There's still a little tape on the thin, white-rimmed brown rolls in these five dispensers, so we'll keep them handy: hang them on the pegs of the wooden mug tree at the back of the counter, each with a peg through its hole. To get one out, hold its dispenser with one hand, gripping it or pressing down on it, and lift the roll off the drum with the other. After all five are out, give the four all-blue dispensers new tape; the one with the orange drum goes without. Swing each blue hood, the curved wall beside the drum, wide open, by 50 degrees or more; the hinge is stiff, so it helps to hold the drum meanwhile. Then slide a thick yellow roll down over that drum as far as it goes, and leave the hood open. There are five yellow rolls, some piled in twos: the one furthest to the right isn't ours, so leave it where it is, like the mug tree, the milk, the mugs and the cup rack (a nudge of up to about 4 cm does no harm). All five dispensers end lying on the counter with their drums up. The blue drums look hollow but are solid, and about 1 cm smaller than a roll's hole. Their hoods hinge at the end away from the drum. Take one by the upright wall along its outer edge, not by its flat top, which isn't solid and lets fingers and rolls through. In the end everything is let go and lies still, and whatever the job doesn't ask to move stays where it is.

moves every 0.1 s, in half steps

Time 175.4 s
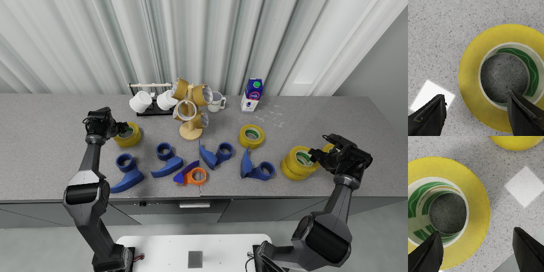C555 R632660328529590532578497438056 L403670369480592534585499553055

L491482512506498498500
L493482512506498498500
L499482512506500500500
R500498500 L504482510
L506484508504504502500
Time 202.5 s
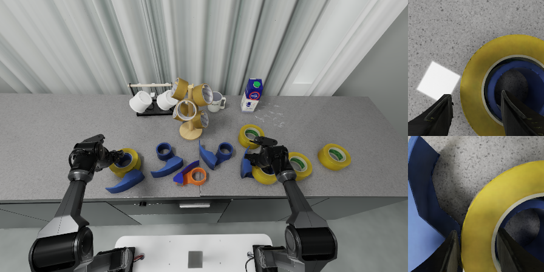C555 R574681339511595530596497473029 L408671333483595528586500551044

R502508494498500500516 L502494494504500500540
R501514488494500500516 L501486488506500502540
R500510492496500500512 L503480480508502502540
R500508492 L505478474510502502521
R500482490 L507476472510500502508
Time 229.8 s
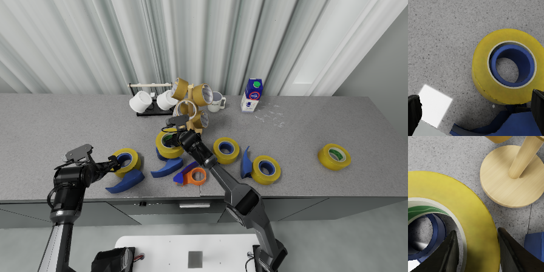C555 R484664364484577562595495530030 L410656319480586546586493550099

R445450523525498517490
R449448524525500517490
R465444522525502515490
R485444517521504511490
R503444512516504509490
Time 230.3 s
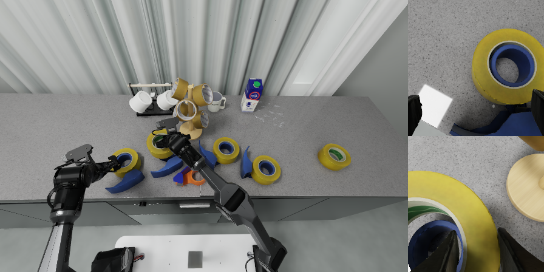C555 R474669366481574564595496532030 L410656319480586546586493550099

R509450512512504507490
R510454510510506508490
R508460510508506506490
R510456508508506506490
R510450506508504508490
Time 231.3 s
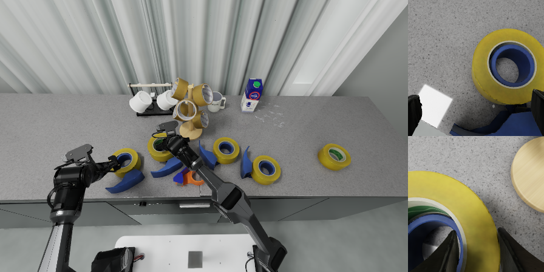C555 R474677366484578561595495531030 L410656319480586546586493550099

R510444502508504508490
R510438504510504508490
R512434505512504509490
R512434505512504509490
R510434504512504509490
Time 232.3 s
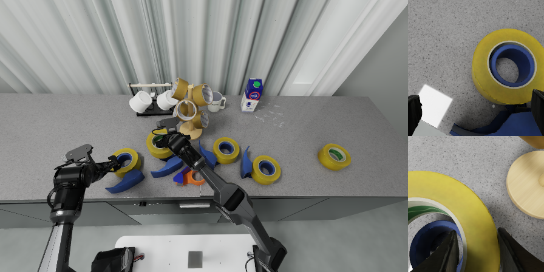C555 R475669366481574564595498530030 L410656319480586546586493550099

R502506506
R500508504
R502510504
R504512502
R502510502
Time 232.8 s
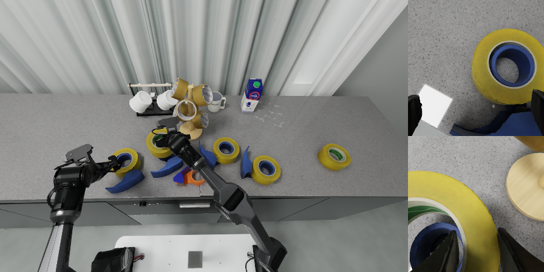C555 R474669366481574565595498530030 L410656319480586546586493550099

R502508502
R502506500
hold
hold
R500494500
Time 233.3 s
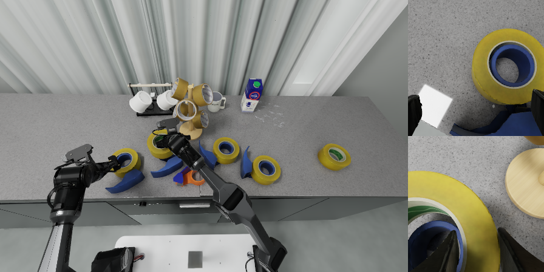C555 R475671367483575564596497529030 L410656319480586546586493550099

R500494500
R500494500
R500494500
R500494500
R498494500
R498496500
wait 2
R500504500
R502510500498500500490
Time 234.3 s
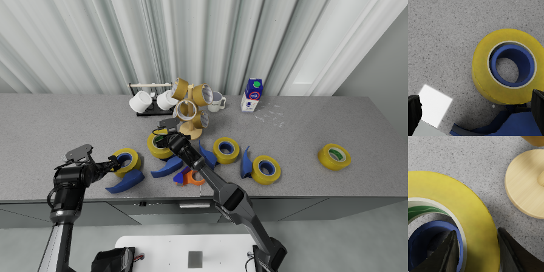C555 R475670366482575564595497530030 L410656319480586546586493550099

R502510502
R500514502496502500490
R500518500494502498490
R498518500
R500526498494500498490
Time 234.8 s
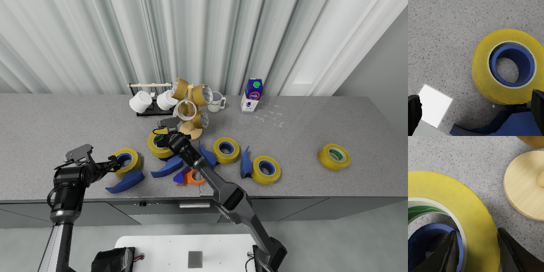C555 R475670367482575564596497529030 L410656319480586546586493550099

R502534496492500496490
R500530496492500498490
R498524496
R496524496
R496528498
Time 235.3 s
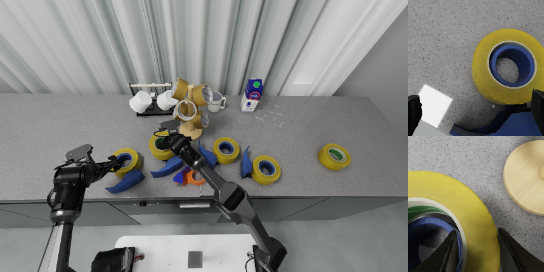C555 R476674367484577562595496530030 L410656319480586546586493550099

R496520498
R496526496
R496532496
R496536496
R496536496
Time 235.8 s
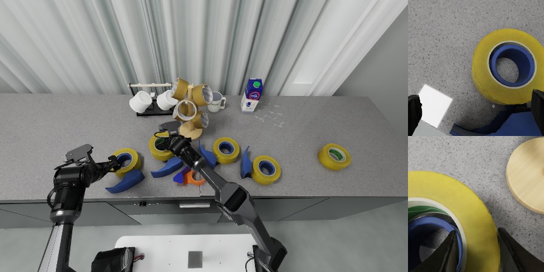C555 R476677367483577562596497529030 L410656319480586546586493550099

R496526496
R494514498
R494512498
R494514498
R494514498
R496512498
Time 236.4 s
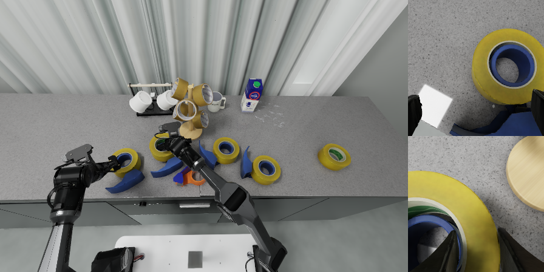C555 R476678367483577562596497529030 L410656319480586546586493550099

R496510496
R496506496
R498504496
hold
hold
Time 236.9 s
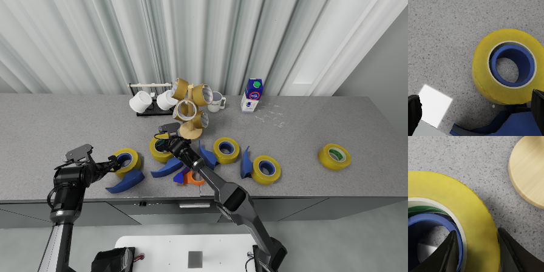C555 R475679366483577561596497529030 L410656319480586546586493550099

hold
hold
hold
R504516496496500496516
R506532492490502494516
R506526494492502494511
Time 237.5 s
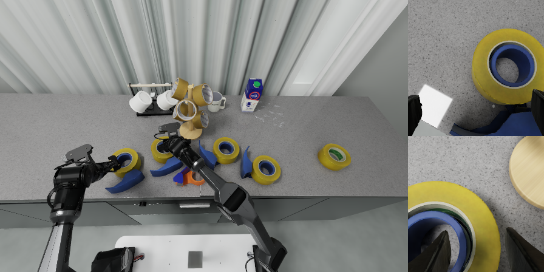C555 R475679366483577562596498529043 L410656319480586546586493550099

R506524494494500494500
R509502488492500492500
R511480479492500492500
R530470463489500488540
R546478448485500485540
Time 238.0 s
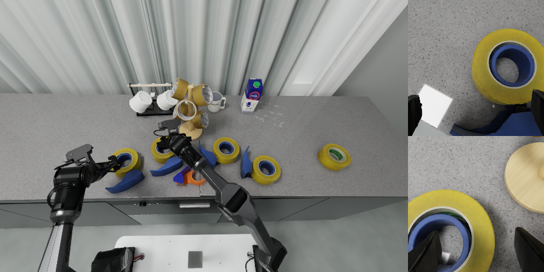C555 R477670364482576563596500528068 L410656319480586546586493550099

R557488437483500485540
R563496433483500485523
R552512446483500485510
R548518450485498485500
R548522452485498485500
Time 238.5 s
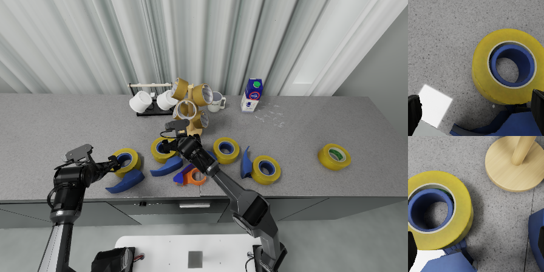C555 R486660355484577561596498528099 L410656319480586546586493550099

R546528454483498485500
R533532466485500487500
R529536471485500487500
R527542473485500487500
R527544475485498485500
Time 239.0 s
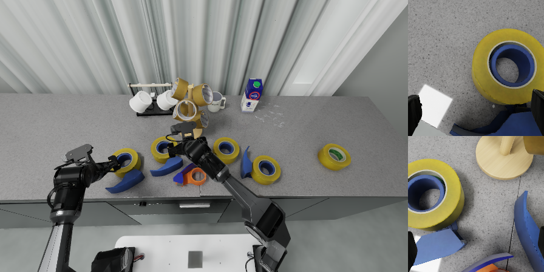C555 R493656348484578561596498528099 L410656319480586546586493550099

R523544479487498487500
R519544483487498487500
R515546485487500487500
R513546487487500487500
R508546494489498488500
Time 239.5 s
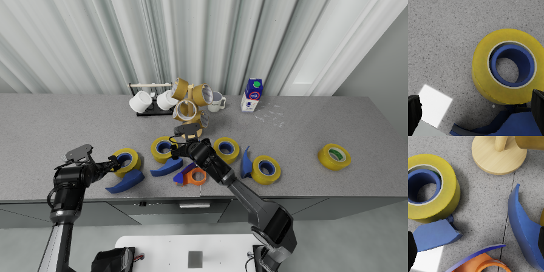C555 R496654345484578561596498528099 L410656319480586546586493550099

R502544500491498488500
R498546502491498488500
R500550502489498486500
R500550502489498486500
R502550502489498486500
R502550502489500486500
R502550502489500486500
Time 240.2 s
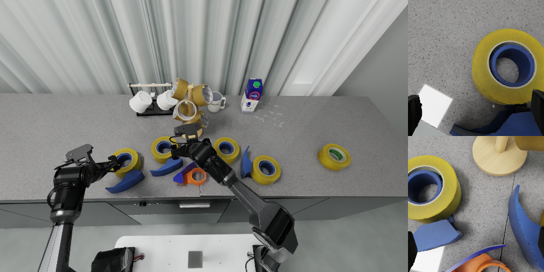C555 R496654345484578561596498528099 L410656319480586546586493550099

R502548500489500488500
R502538500492500490500
R504526498494500492500
R504512496496500496500
R504504496
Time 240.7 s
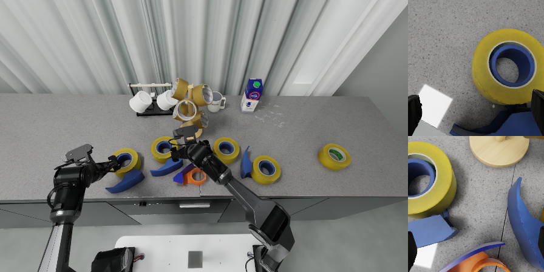C555 R496659346487581558596494529099 L410656319480586546586493550099

hold
hold
hold
hold
hold
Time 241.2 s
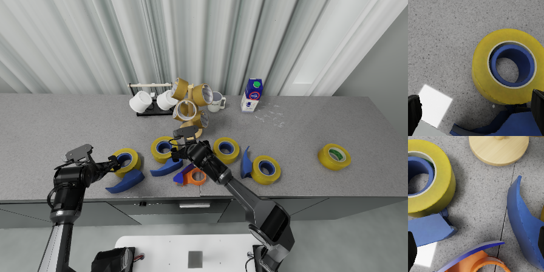C555 R496659345488581558596494529099 L410656319480586546586493550099

hold
hold
hold
hold
hold
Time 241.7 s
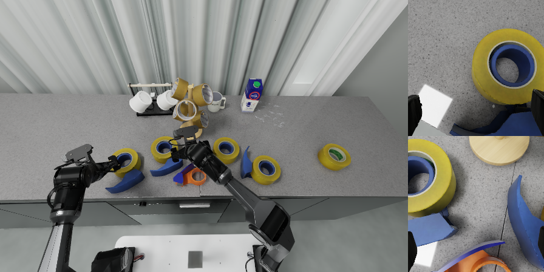C555 R496659345488581557596494529099 L410656319480586546586493550099

hold
hold
hold
hold
hold
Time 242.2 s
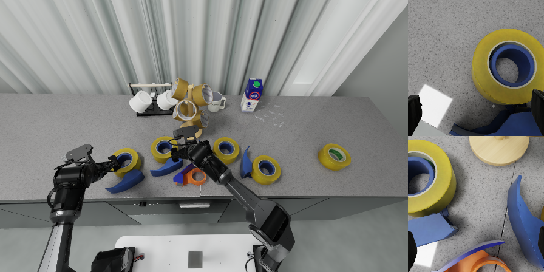C555 R496659345487581558596494529099 L410656319480586546586493550099

done
